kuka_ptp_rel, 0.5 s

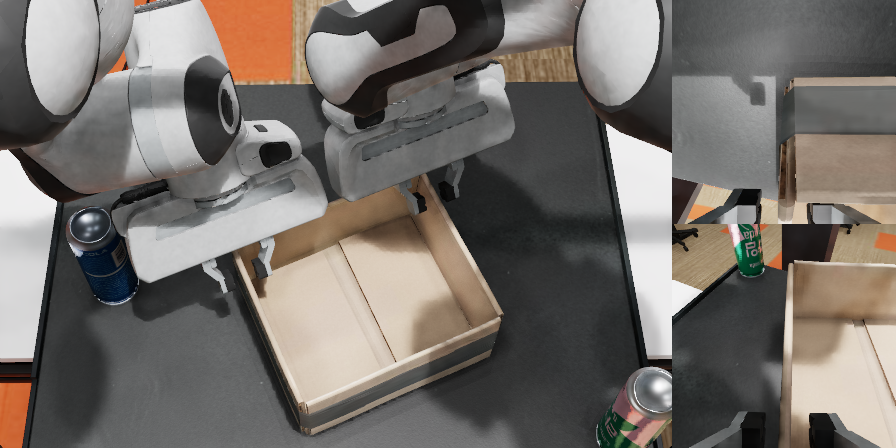R joints -2 54 21 -96 -23 110 -128, 508 -102 94, -51 -22 -83, -42 91 2, 24. L joints -4 40 -10 -122 -17 132 22, 420 94 91, -52 -22 -83, 41 -91 -2, 25. Camera -44 5 1000, 50 0 -87, -1 -100 0

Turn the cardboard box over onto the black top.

R: PTP_REL {A1 -0.22, A2 0.05, A3 0.32, A4 -0.03, A5 -0.40, A6 0.04, A7 -0.15}
R: GRIP(25.7)
L: PTP_REL {A1 -0.05, A2 -0.06, A3 0.03, A4 -0.05, A5 -0.06, A6 0.02, A7 0.01}
L: GRIP(27.9)
